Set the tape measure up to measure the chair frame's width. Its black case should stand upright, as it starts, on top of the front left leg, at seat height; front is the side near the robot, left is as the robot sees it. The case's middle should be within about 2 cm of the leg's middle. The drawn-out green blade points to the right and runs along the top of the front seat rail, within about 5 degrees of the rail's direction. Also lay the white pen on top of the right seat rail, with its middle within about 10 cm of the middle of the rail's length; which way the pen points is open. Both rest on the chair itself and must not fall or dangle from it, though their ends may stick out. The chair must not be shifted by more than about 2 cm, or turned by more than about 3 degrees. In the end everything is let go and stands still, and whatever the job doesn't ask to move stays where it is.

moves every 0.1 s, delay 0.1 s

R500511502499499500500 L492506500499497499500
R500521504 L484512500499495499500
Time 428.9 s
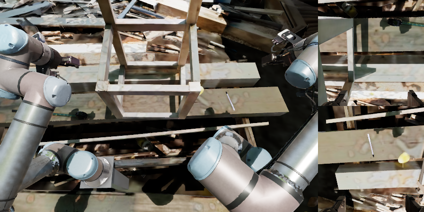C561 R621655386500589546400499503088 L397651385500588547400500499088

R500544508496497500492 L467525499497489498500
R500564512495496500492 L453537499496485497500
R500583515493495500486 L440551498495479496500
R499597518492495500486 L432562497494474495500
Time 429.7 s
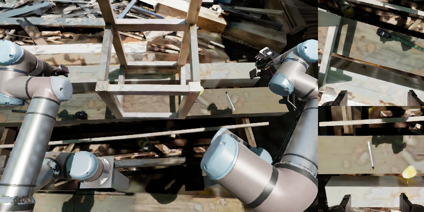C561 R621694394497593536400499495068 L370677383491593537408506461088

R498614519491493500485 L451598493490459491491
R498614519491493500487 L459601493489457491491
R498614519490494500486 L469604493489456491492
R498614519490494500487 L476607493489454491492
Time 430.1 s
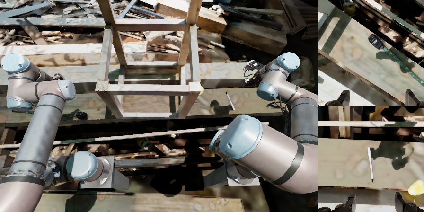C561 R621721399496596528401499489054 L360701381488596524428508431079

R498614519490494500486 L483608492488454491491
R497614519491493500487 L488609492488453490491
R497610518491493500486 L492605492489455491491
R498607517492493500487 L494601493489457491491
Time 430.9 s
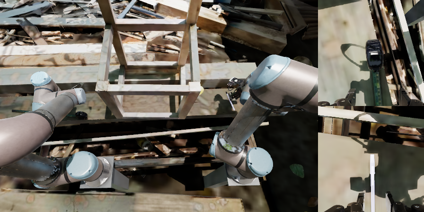C561 R620766407494599515402497481033 L356743379493600502484501401065

R500517503 L499516498498493499500
R500508502 L499508499499497499500
R500504501 L500504499
R500502501 L500502499
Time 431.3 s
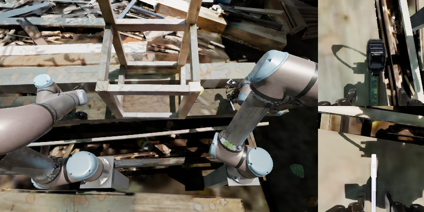C561 R619770408495599514402498480032 L356747378494600500489500401065

hold
hold
hold
hold
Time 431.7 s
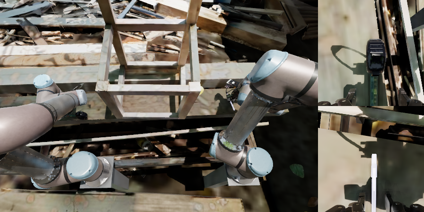C561 R619770408495599513402498480032 L356748378494600500489500401065

hold
R500500499498500500500 L508504499500500498500
R501501498496500500500 L516509498500500496500
R501503496493500499500 L527517497499500493500
R501505495491500499500 L537524496499500491500
R501506494490500498500 L538529495498500491500
R501508494490500498500 L536531495498500491500
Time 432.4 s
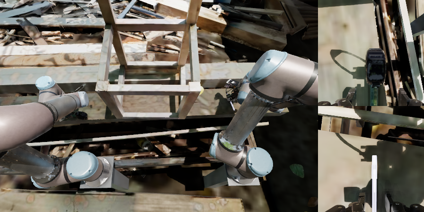C561 R620771407496600508402497480032 L362752378500600500489500401065

R501508495492499499500 L530531496499500492500
R500509497494499499500 L525530497499499494500
R500509498496500500500 L517522498499499496460
R500509499 L511515499499499497460
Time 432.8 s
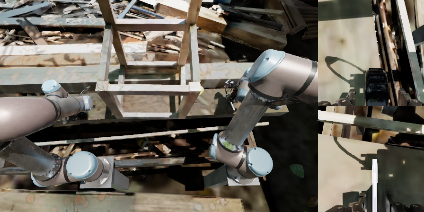C561 R620773406497600501402497479032 L369759377506600499490500401065

R500507499 L506508499500500498460
R500505499 L503504500
R500503500 L502502500500500500460
L501501500500500500464
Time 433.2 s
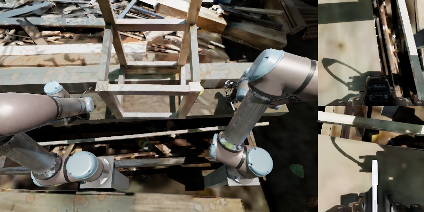C561 R620774406497600500402497480032 L371761377508600499490500401034

L501501500500500500466
L500501499500500500466
L500501499500500500466
hold
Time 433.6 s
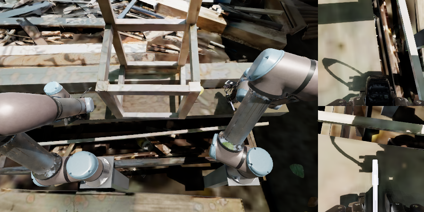C561 R620775406497600500402497480032 L371761377508600500490500401034

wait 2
R499501499
hold
R499502499
R500500500
hold
R500499500
R500498499
R499497499
R499496500
R500496500
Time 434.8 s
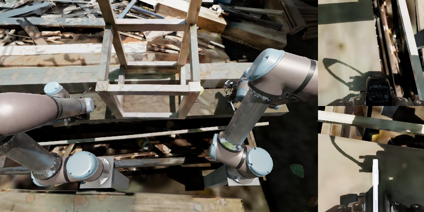C561 R620774406497600500402497480033 L371761377508600500490501401034

R500497501
R500497501
R500498501
R500498500
R499499499501500500484 L500489499
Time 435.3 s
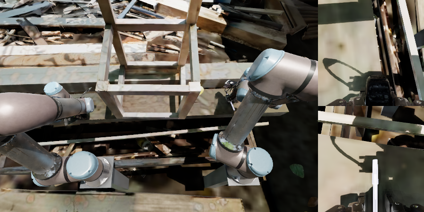C561 R620774406497600500402497480033 L371761377508600500490501401034

R499500498500500500484 L501477499
R499501499500500500468 L501452499
R499501499500500500468 L501429501500501500490
R499501500500500500480 L495410497500508501490
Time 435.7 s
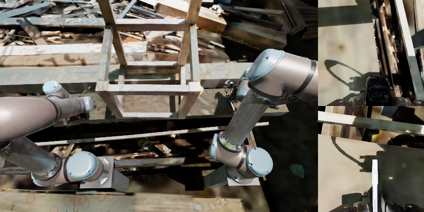C561 R620774406497600500402497480017 L371754376508600499490500401034

R499501500500500500484 L490396493500516501490
R500501499500500500493 L480393487500528502490
R500501499500500500493 L472394481500537503490
R500492499500500500493 L465399477500545504490
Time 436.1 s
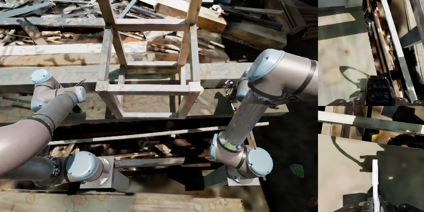C561 R620774406497600500402497480008 L367728374506600497470499405034

R500482499 L461403474501549504490
R499462499 L459406473501552504490
R498445499 L459408472501553504490
R495427500501501500493 L458409472500554504490
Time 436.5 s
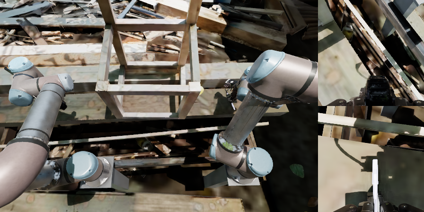C561 R620766406497600500402497480008 L358705368502600496433498425034

R492414500 L458410472500554504490
R487406500502503500493 L458410472500554504490
R483401500502503500493 L458410472500554504490
R480399499502504500493 L458410472501554504490
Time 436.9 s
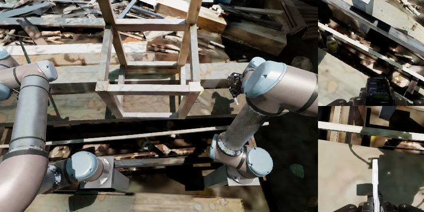C561 R618748406497600501402497481008 L349687362498600496410496457034

R478398499502504500493 L458410472501554504490
R477397499502504500493 L459411472501554504490
R477397499502504500493 L460411472500554504490
R477396499503504500493 L467415474500554505490
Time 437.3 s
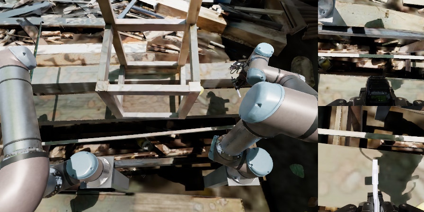C561 R612721406497600503401498485008 L339663355493600500400493506034

R477396499503504500493 L474419476500553505490
R477396498503504500493 L487427480500553505490
R477397498502504500493 L498434483499553505490
R477397498502504500493 L517445488499554505490
